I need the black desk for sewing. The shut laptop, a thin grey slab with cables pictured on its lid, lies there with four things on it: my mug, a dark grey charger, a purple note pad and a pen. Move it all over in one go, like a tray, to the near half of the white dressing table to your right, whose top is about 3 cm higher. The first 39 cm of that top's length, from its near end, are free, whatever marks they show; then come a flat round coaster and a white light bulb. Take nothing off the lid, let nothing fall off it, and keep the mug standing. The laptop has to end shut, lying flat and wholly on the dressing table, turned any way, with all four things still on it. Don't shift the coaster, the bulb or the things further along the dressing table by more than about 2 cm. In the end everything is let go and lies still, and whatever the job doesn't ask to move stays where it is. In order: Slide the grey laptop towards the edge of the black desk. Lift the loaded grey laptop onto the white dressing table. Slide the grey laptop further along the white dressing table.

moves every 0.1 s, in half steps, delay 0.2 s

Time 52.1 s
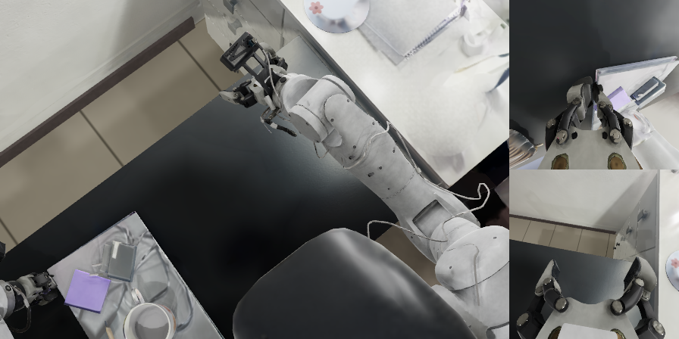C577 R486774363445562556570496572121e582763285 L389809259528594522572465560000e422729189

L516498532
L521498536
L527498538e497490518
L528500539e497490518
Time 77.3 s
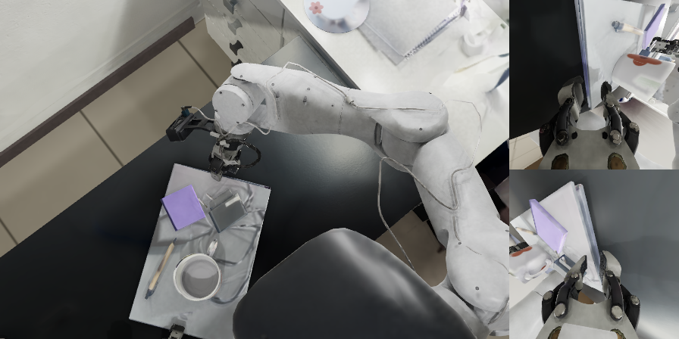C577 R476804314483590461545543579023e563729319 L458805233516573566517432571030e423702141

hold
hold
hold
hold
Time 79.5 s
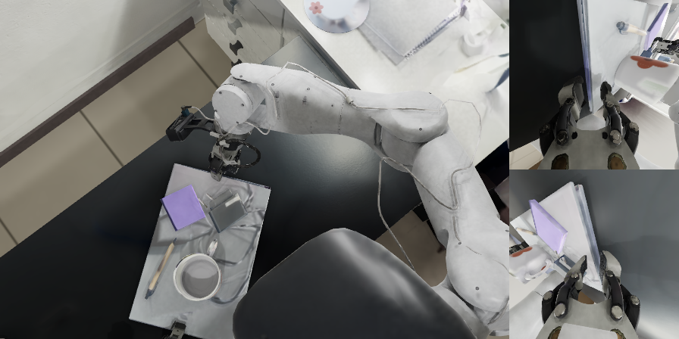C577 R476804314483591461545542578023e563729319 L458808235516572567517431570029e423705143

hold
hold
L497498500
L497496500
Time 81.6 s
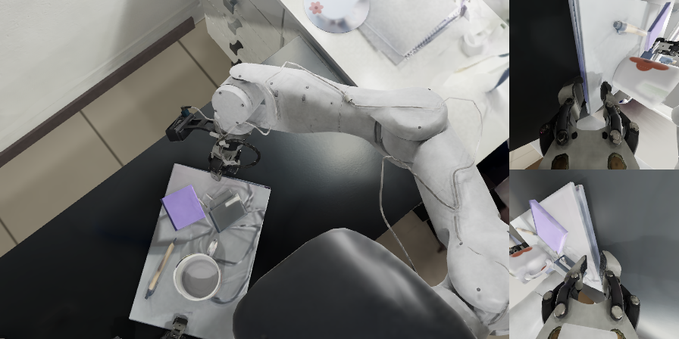C577 R476804314483591461545542579022e563727320 L459808237516574566517432572029e422706144

R497488500 L501494506503500500500
R497492500 L501492508
R497494500 L502492507
R497494500 L502492507
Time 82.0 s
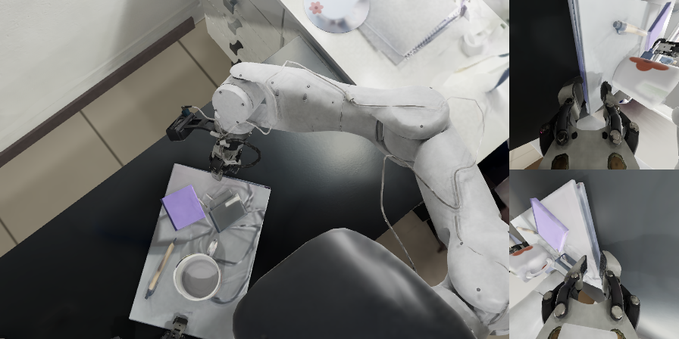C577 R477803314483591461546542579022e563726321 L459807237516574566517432572030e422706144

R497496500 L502492507
L502494507
L502494507
L502494507
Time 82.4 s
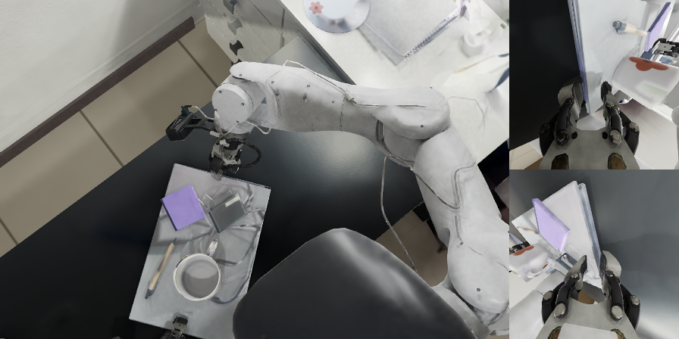C577 R477803314483591461545542579022e563726321 L459807237516574566517432572030e422706144

L501494506
L501494506
R497494500491502506522 L501494506
R494488501482504511522 L501494506
R500496507478508513515 L501496506
R502502507478508513500 L501496506
R506504505476508512500 L500496503
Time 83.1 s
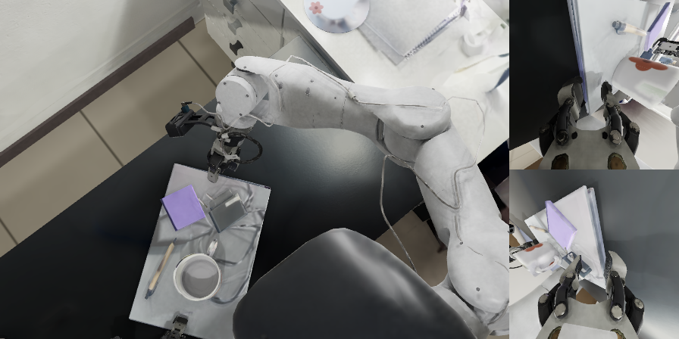C577 R475800314477586454543551574042e564727320 L459807237516574566517432572031e422706144

R505504504476508512500 L500496503
R501506498487506508500 L499496504
R499506492 L499496504
R497502488 L499496504
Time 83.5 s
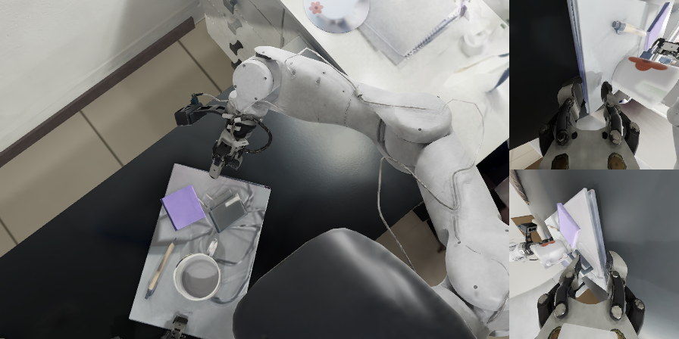C577 R476799315468575443542566563043e565730319 L459807237516574566517432572031e422706144

R497502490e502490507 L499498504
R497502490e502488507 L500498503
R502504491 L500498503
R500502490 L500498503
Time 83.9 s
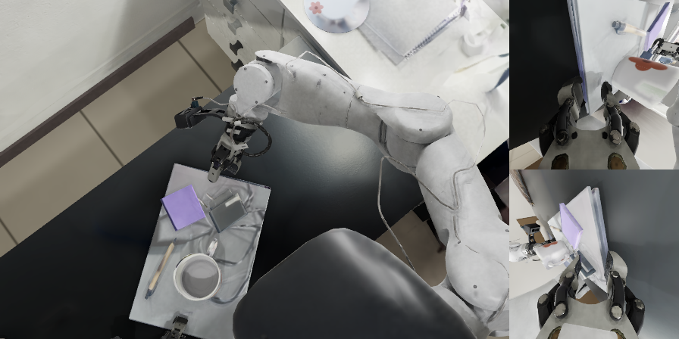C577 R475799313466574442541567562043e565730319 L459807237516573566517432572031e422706144

R500502490 L500498503
R500504490 L500498503
R498506489 L500498503
R498506486 L500498503
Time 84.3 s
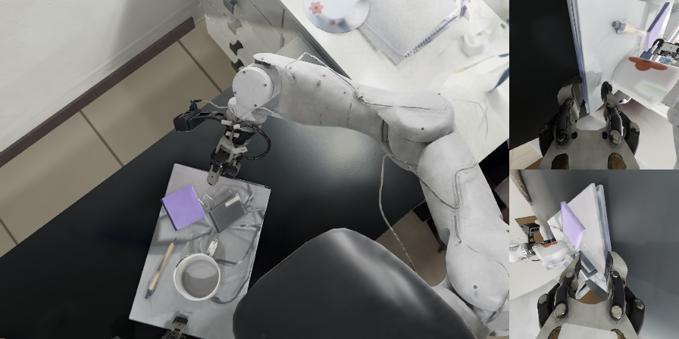C577 R475799312466574442541567562043e566729320 L459807237516573566517432572032e422706144

R500500500 L500498503
R500500500500500500500 L500498503
L500498503
L500498503
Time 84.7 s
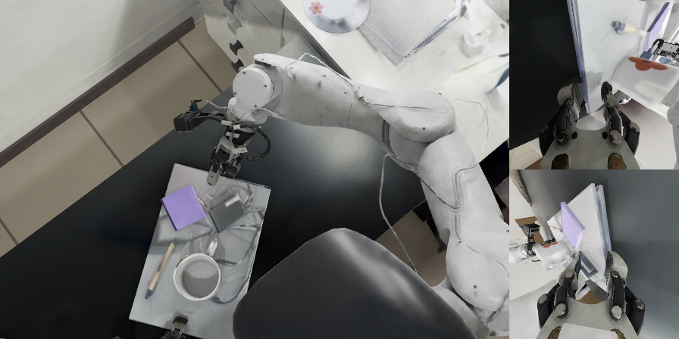C577 R475799311466575443542566562044e566729320 L459807237516573566517432572032e422706144

L500498503
L500498503
R500508503 L500498503
R502512507 L500498503
R500510503 L500498503
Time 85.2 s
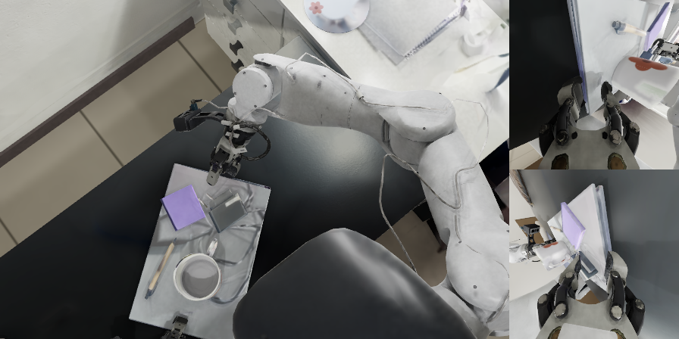C577 R475799312466575443542566562044e566729320 L459807237516573566517432572032e422706144

R501506496 L500498503
R496502485 L501494508503500500500
R494500478497498500500 L502488511506498499500
R492496471496496502500 L504484518507498500500
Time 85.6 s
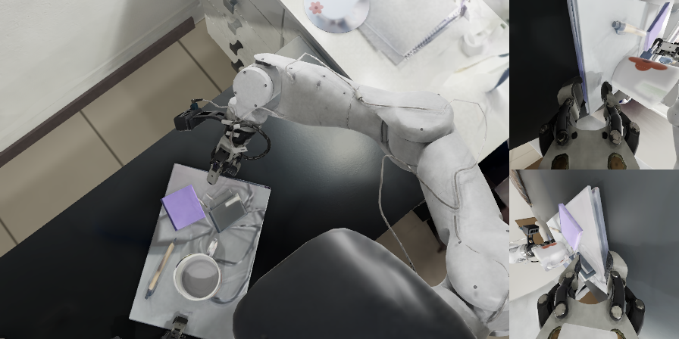C577 R475800312466575443542566562044e566730320 L459807237516573566517432572032e422706144

R488494466493494502500 L506480522507500500500
R485486464492494504500 L507472523524502495500
R481478458492492507500 L507462523540502490507
R489476459494492505500 L506464522532504491500
